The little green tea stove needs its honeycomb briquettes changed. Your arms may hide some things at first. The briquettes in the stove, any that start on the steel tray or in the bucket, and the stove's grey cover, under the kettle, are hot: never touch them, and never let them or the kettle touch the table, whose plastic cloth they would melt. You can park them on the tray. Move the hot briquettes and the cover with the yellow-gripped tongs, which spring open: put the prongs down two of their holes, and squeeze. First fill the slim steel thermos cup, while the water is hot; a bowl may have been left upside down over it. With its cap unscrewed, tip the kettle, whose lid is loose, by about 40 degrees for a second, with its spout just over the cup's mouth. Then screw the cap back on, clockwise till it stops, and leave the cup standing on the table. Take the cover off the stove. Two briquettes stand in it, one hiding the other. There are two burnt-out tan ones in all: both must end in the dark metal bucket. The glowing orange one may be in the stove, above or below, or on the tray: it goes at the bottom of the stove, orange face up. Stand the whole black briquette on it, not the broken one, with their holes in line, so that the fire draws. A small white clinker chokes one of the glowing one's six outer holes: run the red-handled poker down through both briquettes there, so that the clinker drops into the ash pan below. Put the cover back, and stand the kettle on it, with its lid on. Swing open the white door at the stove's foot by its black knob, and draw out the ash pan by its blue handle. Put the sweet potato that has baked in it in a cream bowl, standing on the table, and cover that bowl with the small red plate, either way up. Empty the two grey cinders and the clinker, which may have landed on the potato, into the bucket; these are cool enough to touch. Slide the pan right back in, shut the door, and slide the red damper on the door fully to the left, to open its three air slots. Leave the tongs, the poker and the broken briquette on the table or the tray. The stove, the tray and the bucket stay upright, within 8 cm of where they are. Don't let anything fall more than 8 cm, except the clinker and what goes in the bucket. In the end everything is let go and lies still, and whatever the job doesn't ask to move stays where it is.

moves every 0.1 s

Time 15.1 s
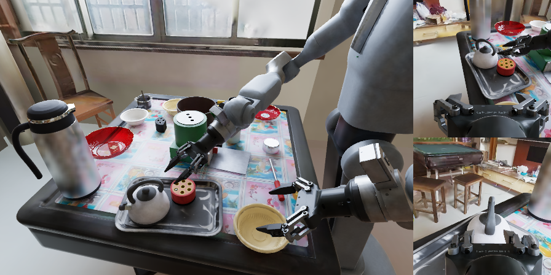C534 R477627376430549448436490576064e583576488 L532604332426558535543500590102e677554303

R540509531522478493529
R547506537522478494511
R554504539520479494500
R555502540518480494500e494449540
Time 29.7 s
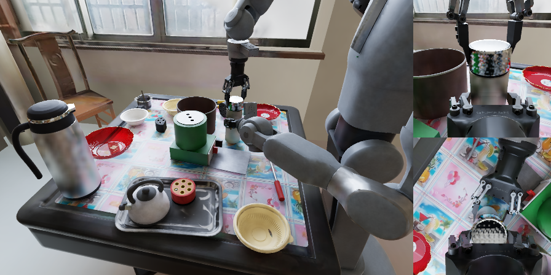C534 R533610462501600500409501458066e577467501 L531626467485536592599500516066e597597325

R501502500500525500490
R501501500500528500490
R501501500500529500490e503511513
R501501499500530500490e502510511
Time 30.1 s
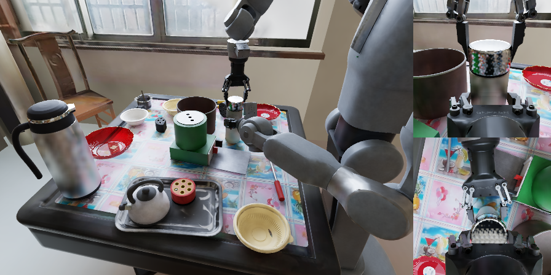C534 R532610462501600500400501498066e578470505 L531626467485536592599500516066e597597325

R501501499500530500490
R501501499500529499490
R500500500500500500490
R500500500500500500490
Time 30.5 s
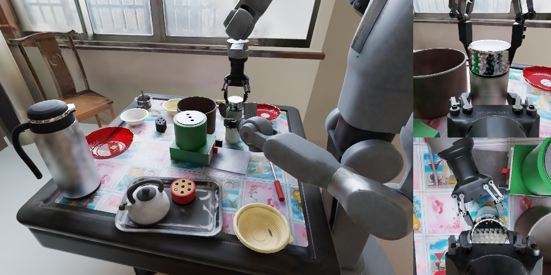C534 R532610462501600500403502523066e579472508 L531625467485536592599500516066e597597325

R501499500501506500490
hold
hold
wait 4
R500499500500505500490
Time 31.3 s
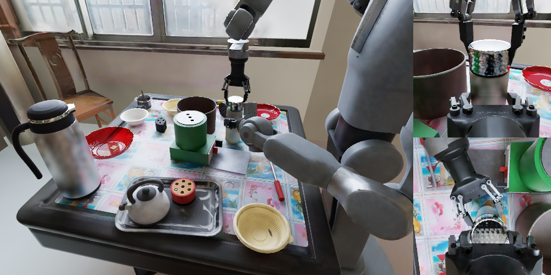C534 R532610462501600500404501526066e579472508 L532625467485536592599500516066e597597325

R500500500500510500490
R500501500499512500490e497490489
R500500500500512500490e496486485
R500500501500511500490
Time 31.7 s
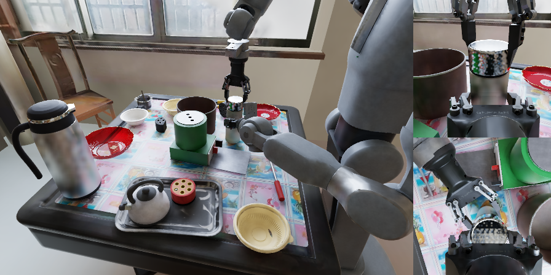C534 R532610462501600500409501541065e578470505 L532625467485536592599500516066e597597325

R500500500500510500490
R500500500500506500490e498493491
Re498494492
hold
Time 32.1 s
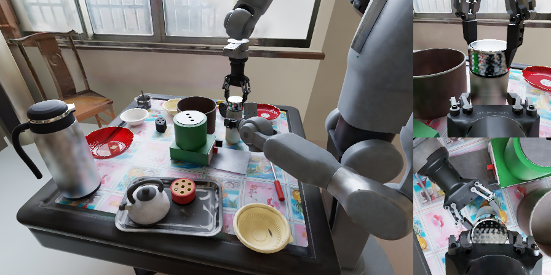C534 R532610462501600500412501548065e578468503 L532625467485536592599500516066e597597325

hold
hold
R500500500500507500490
R500500500500513500490
R500500500500516499490e496490486
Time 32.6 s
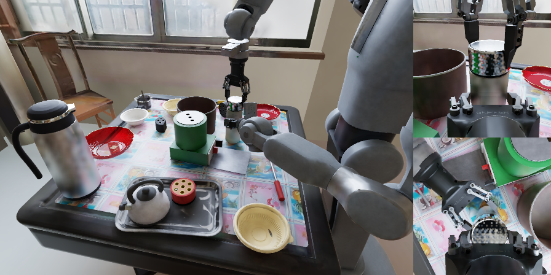C534 R532610462501600500419501559065e578467502 L532625467485536592599500516066e597597325

R500500500500518499490e496489484
R499501500500519500490
R499501500500519500490
R500500500500519500490e496490483
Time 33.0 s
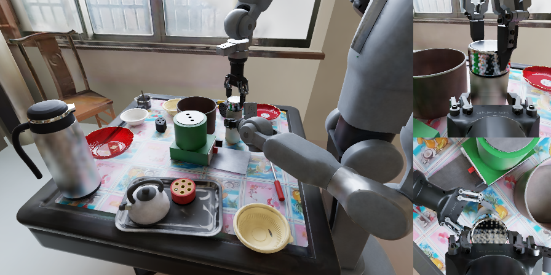C534 R532610463502600499439502579066e577464498 L531625467485536592599500516066e597597325

R500500500500519500490e495486476
R500501500501515500490
R500501500501512500490
R500500500500507500490
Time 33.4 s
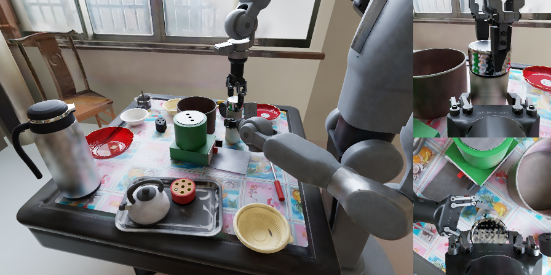C534 R532610463502600500456501590065e575461492 L531626467485536592599500516066e597597325

Re499496492
Re499496493
hold
hold
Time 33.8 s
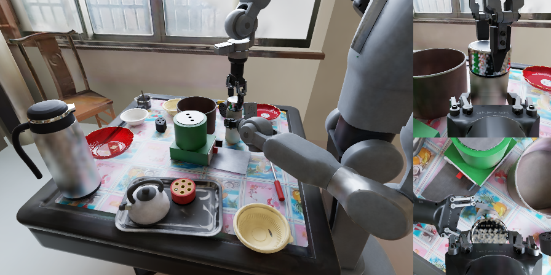C534 R532610463501600500457501590065e575460490 L531626467485536592599500516066e597597325

hold
R500500499500507500490
R500500499500513500490
R500500500500513500490
R500500499500511500490
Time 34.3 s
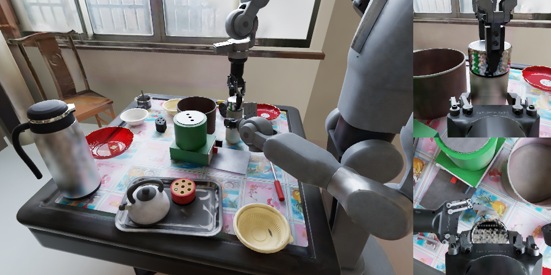C534 R532610463501600500472501596065e575459489 L532625467485536592599500516066e597597325

R500500499500506500490
hold
hold
hold
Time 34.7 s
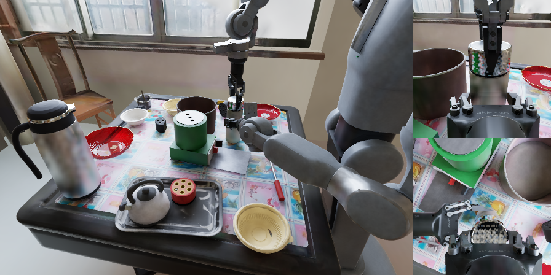C534 R532610463501600500475500597064e575459488 L532625467485536592599500516066e597597325

R501500499499500500520 L499500500500500500525
R501500499500500500520 L499500500500500500525
R501500500500500500518 L499500500500500500523
R499500501500500500506 L500499500500500500509
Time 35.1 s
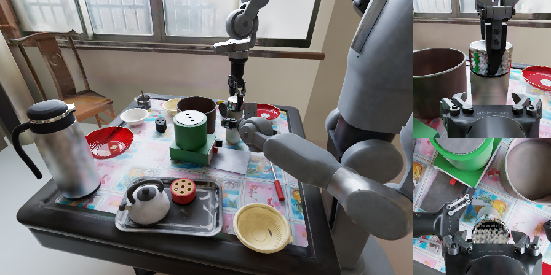C534 R532610462501600499476501597083e575459488 L532626467485536592599500516089e597597324

hold
hold
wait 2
R500487502 L502495488
R500474501 L504491476
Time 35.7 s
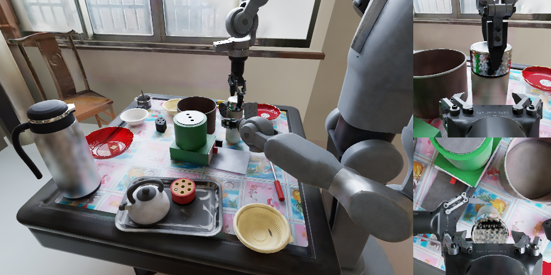C534 R532607463502600499476501597083e576458488 L532624464485536592599500516090e597596322

R497470509501499500519 L507492465499501501500
R497474517501498499519 L511492461498502501500
R496482539501497497514 L516506457493503504500
R494487556502495496500 L521519457489504506500
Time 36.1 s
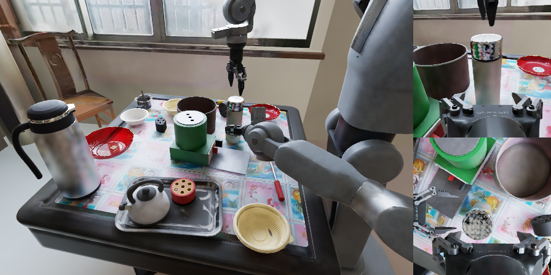C534 R532599472506600499471503596101e581453488 L536625447485542590599505514090e601591307

R494494570505494495500 L528523453488505506500
R494499570505494494500 L530521448489505506500
R496519565505492492500 L531516445490504506500
R496535560505490491500 L530512444490504505500
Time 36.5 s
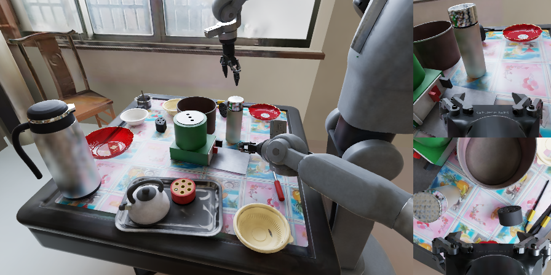C534 R531602499516599507459500591101e575457484 L547634425487555582599515506090e607579289

R498550548504489490500 L531509444491504505460
R498557542505489490500 L530508443491503505460e521455459
R499554530504490490500 L532507444492503504460e520451462
R499548524504491492500 L530505446492504504474
